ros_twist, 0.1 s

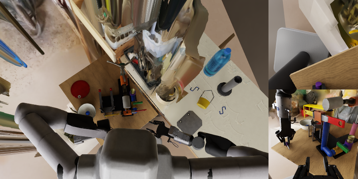R 202 -87 71, 34 91 -26, 94 -35 0, 31. L 131 144 -35, -13 -5 -99, 96 24 -14, 14. Camera 46 10 1223, 30 -1 -95, 3 -100 1

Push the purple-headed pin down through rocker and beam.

right_twist: {linear: {x: 0.000, y: 0.000, z: 0.000}, angular: {x: 0.00, y: 0.00, z: 0.00}}
right_gripper: {position: 0.032}
left_twist: {linear: {x: 0.016, y: 0.013, z: 0.047}, angular: {x: 0.00, y: 0.00, z: 0.00}}
left_gripper: {position: 0.000}
